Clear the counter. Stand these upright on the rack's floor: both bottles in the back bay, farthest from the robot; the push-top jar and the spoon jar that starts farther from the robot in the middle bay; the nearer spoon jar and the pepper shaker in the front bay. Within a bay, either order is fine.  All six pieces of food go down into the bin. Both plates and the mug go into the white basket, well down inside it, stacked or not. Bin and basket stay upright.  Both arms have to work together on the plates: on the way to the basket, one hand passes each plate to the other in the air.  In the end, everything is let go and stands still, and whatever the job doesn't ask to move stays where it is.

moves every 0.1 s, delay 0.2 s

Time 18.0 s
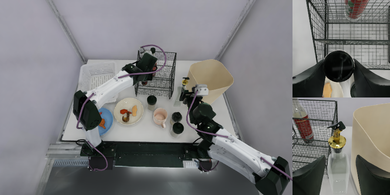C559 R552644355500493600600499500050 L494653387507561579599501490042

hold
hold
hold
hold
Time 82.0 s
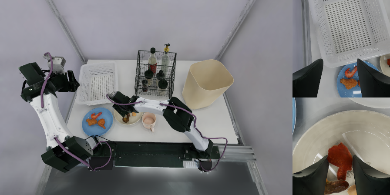C559 R455704349453581535560500580039 L399638360509556582599499490056

R512456501500503498490
R515439504501506499490
R530425510504512503490
R546412515507519506490
R564410519509524507490
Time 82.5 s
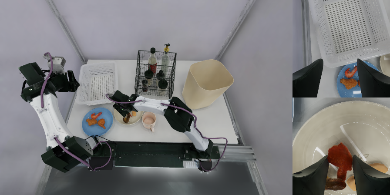C559 R457702348458585533561500579039 L399638360509556582599499490056

R578419524509528506490
R585433525508530503490
R586445521506530500490
R586450517505529498490
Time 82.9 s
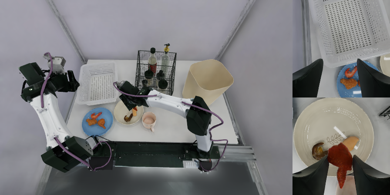C559 R473677351460579546575500566039 L399638360509556582599499490056

R586448514506529498490
R587445514506529498490
R588444513507529498490
R589445513506529497490
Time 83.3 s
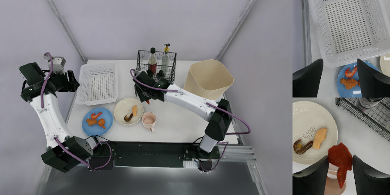C559 R495662356473577558590498544039 L399638360509556582599499490056

R587444513507528497490
R587441514508528498490
R588441513509528498490
R590443512509528498490
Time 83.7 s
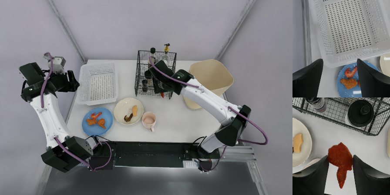C559 R518649361490575566598496519039 L399638360509556582599499490056

R590445511509527498490
R590449509508527498490
R590451508508526498490
R589453508509526498490
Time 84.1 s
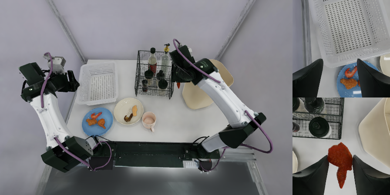C559 R542635367509570571600496492039 L399638360509556582599499490056

R588455509510525498490
R584466513509522498490
R579477517508520497490
R560496517504514497490
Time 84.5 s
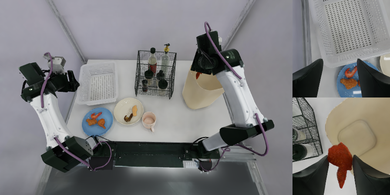C559 R568623372527564572594500465039 L399638360509556582599499490056

R541507518503508497490
R520505513503503498490
R509501508
R503493505504499499490
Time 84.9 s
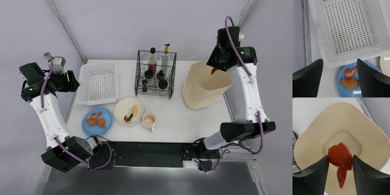C559 R587623375541562567586499449039 L399638360509556582599499490056

R504491504504499499490
R504492503503499499490
R504493502
R504493501
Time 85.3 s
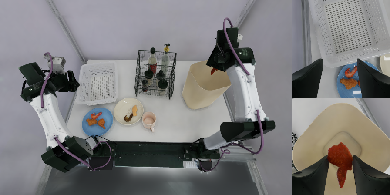C559 R587624377540562567586499449039 L399638360509556582599499490056

R503494500
R501495499
R500496499
R500496499
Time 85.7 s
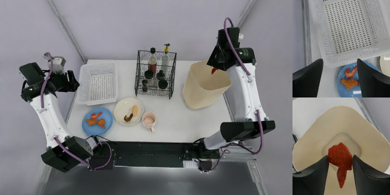C559 R588624377541561568586499449039 L399638360509556582599499490056

R500496499
R500496498
R500496498
R500497498
R500497499
R500497499
R500498499
hold
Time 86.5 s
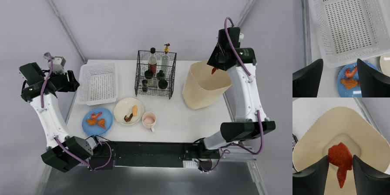C559 R588623377541561568586499450039 L399638360509556582599499490056

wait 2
R499513502498500503490
R498526504496499505490
R499548506491498507490
R500568507486498509490
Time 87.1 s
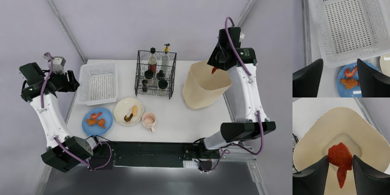C559 R588623377540560569587500450039 L399638360509556582599499490056

R501580509484499510490
R500582510485499510490
R499583511488499509490
R497584510489500507490
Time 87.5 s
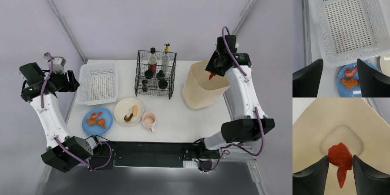C559 R590638377535570562587500451039 L399638360509556582599499490056

R496582507491500506490
R496579505493500505490
R496575501492501506490
R495573497490501507490
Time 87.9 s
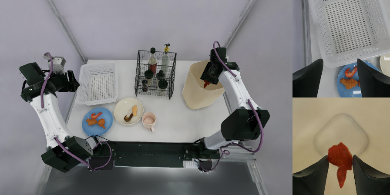C559 R589661377530579554587500451039 L399638360509556582599499490056

R494568495488501508490
R492566490486501508490
R491564486485501509490
R491562483483501509490
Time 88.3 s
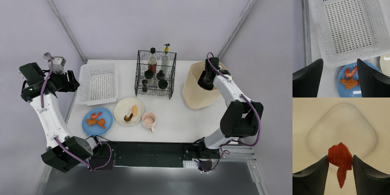C559 R589678377526584547587501451039 L399638360509556582599499490056

R493558481484501508490
R494554480484501506490
R495541481487501505490
R496529484490501503490
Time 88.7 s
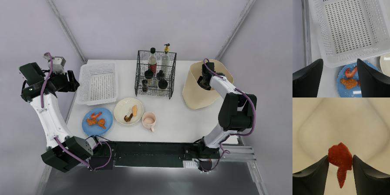C559 R587692375520590538587501451039 L399638360509556582599499490056

R497521486493501502490
R498519487493502502490
R498519486493502502490
R498519486493502502490
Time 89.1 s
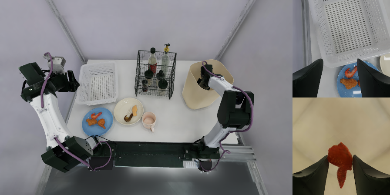C559 R586696374518592534587501451039 L399638360509556582599499490056

R499518486493501501490
R499513490495501501490
R500506494
R500500498
